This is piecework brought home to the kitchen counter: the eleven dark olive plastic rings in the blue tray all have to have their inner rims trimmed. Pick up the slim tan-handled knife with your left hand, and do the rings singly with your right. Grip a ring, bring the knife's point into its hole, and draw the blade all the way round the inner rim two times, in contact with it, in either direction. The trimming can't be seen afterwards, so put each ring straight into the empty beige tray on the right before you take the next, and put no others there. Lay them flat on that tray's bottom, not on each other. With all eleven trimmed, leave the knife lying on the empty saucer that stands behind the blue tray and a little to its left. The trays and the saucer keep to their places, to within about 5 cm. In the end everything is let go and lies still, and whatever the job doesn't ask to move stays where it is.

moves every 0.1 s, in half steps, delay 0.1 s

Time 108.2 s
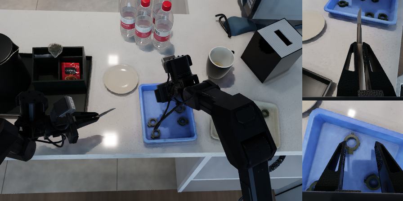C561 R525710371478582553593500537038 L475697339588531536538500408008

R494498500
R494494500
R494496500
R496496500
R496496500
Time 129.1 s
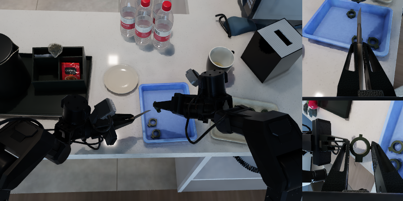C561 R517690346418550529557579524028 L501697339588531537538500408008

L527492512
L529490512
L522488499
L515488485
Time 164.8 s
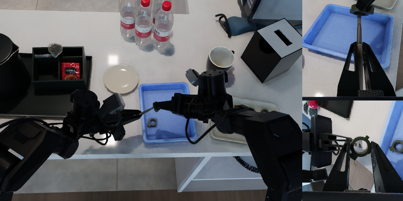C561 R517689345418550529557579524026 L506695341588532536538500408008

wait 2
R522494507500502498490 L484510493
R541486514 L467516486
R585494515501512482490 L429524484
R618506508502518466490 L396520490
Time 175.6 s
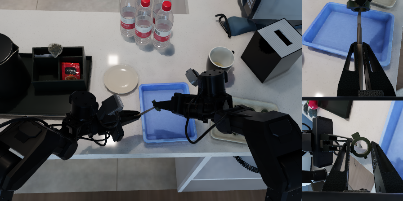C561 R517689346418550529557579523027 L506696340588531536538500408008

L511504485
L511514491
L506518504
L501522514
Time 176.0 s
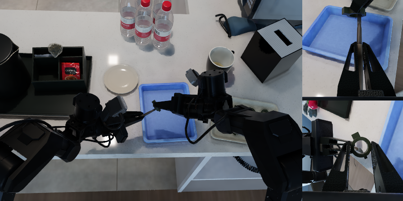C561 R517690345419551529557579523027 L508696340588530537539501408008

L493514520
L489506521
L483496517
L481488515
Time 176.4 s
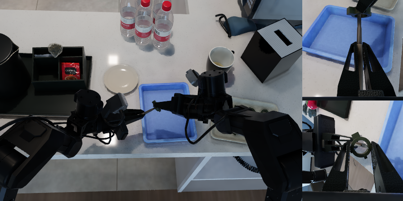C561 R517690346419550530557579523027 L508696342589531535536500407008

L480482507
L480476503
L484476491
L491478483
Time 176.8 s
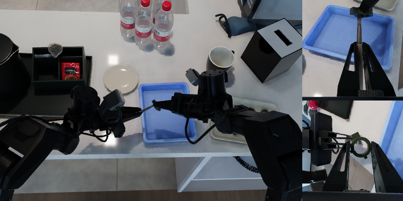C561 R517689346418550529557579524027 L506694342588532535537499407008

L497486478
L505490476
L511500479
L515508481
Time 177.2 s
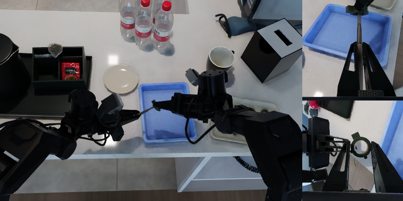C561 R517689345418550529557579524027 L505694339587532538540500408008

L517516487
L516522493
L512522505
L507522510
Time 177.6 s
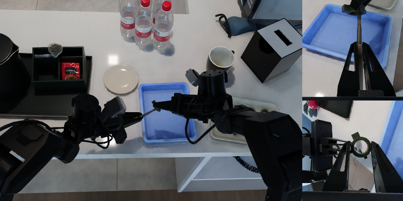C561 R517690346419551529558579523027 L508696340587531538539501408008

R498496500 L501516516
R498496500 L495512522
R500496500 L489502519
L483496519
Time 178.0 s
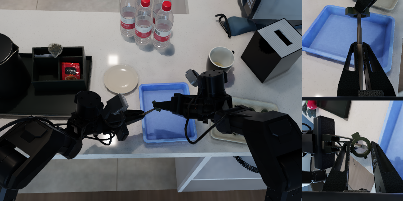C561 R517690346419551529557579523027 L508696342588530535537500407008

L479488511
L477480509
L482476499
L486474491
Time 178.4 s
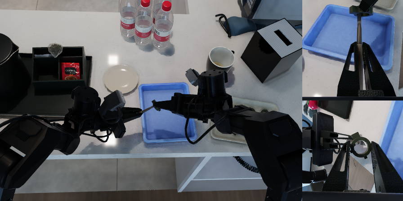C561 R517689346418550530557579524027 L506695342588532535537499407008

R500504498 L493480482
R500504500 L499486478
R500504500 L505494478
L511502479
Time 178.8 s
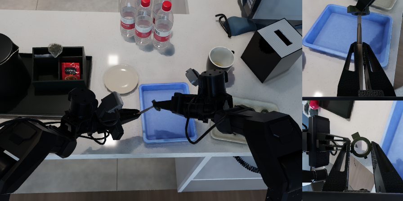C561 R517689345418550529556579524027 L505693340587532537539500408008

L513510485
L517518487
L514522495
L512524505
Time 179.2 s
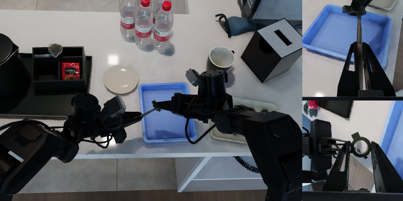C561 R517689345419550529557579523027 L507695339587531538540501408008

L505522512
L501518518
R498496500 L493508520
L487502521
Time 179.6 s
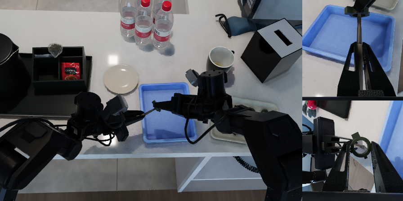C561 R517690346419551529558579523027 L509696341588530536538500407008

L483494517
L479486513
L486488497
L495492484
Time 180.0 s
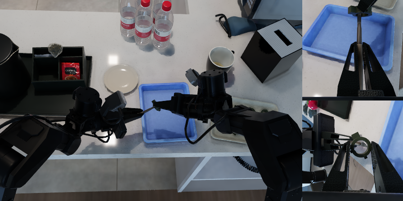C561 R517689346419550530557579524027 L507695342588531535537499407008

L499498482
L501498488
L500498496
hold
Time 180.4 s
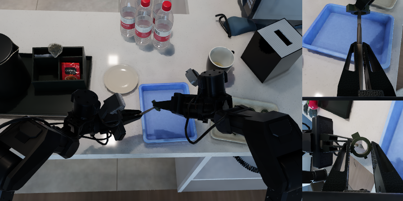C561 R517689346419550529557579523027 L506695341588532536538500407008

hold
R526492507500502496490 L476508491
R549484515500502494490 L455520482
R595498513505516474490 L437526521492482508493
R628520505508528454490 L426522568485464513493
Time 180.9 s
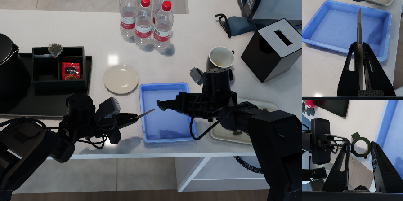C561 R525689347424556533564573522027 L500699339586534538541499409008

R633534489507532444490 L447512597483450517493
R627538485505534442490 L470508607481442521493
R619540480505534442490 L491512600479442521493
R619540478507534440490 L499520594479444521493
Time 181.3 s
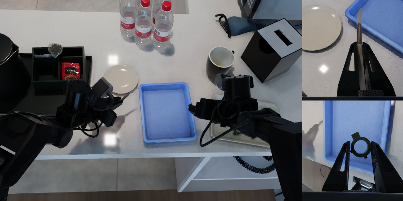C561 R551697346463578550592539506027 L490701360559552562575495434008

R617554478507532442490 L499528596477446521493
R615570478505530444490 L499532600477448521493
R581584482500520464490 L499532584483462515493
R545590484497510482490 L500536568487472511493
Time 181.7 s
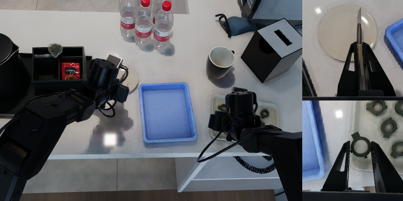C561 R572708343503581558599505488027 L489704377527566570593499464008

R521566491498506492490 L500532538492488506493
R510544493 L501528512
R504518498 L498518502
R504508498
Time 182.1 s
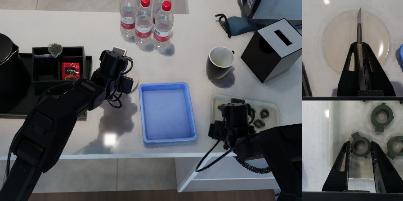C561 R574717342507581558599501486027 L489708381522569569595500469008

R504502498
hold
hold
hold
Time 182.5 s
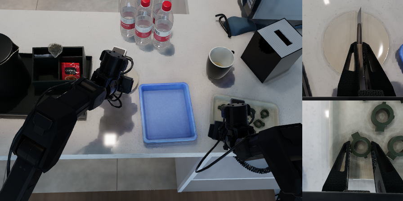C561 R575717342508581558599501485027 L489708381522569569595500469008

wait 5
R500494500498500500514 L503510512
R500484500498500498508 L505520526
R500446496506496498505 L505534526
R500406496516492501500 L499546520496498502493
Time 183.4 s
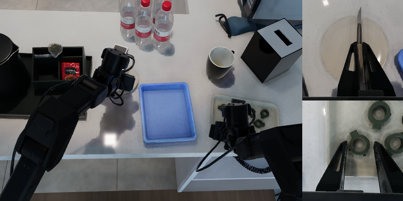C561 R575715341509582556599499486034 L491709385523568569595499469008

R510382468532486500500 L498542508
R521380439542482498500 L498532504
R531394408544482500500 L498518502
R536404398544484500500 L498506502
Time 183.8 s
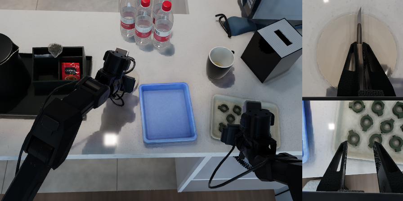C561 R578692331501566575600501498034 L491715386522570568595500470008

R531428416532490500500
R523446439520494499500
R512472471510498499500 L496502502
R507488490
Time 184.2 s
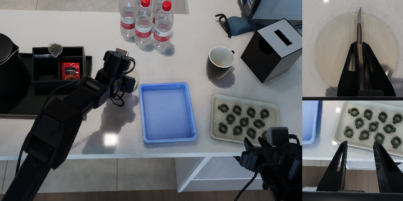C561 R583681318496553585600500504034 L491715386522570568595500470008

R500500498
hold
hold
hold
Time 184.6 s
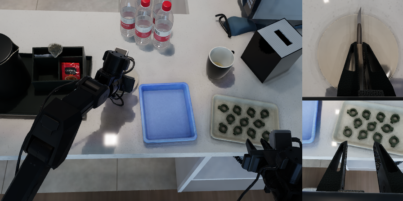C561 R583682318497553585600500504034 L490715386522570568595500470008

hold
L500500500500500502521
L500500500500500502521
L502500500500500500515
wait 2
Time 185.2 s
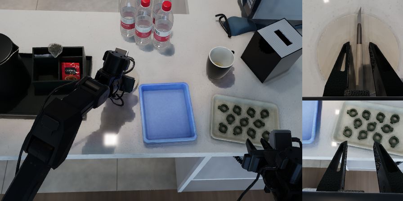C561 R583681318497552585600500504034 L490715386522570568595500470027

hold
hold
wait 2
L498488494
L497474490
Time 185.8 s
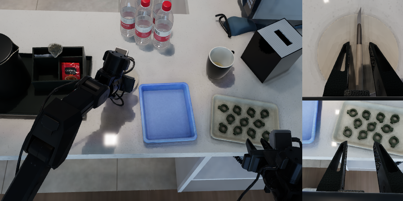C561 R583681318497552585600500504034 L490715386521571568595500470027

L488436463
L481396441
L471378408
L468372386508500496500
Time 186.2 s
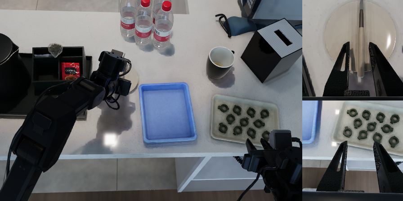C561 R583681318497552585600500504034 L486705376520572566595501470027

L461386368506502496500
L459392366506502496500
L466408392506500496500
L476424419504500496500
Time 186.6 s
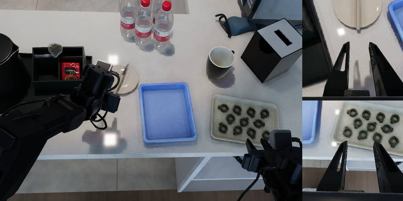C561 R583681318497552585600500504034 L479689352521571567595501469027

L488456457
L495482482
L498498494
L498502494
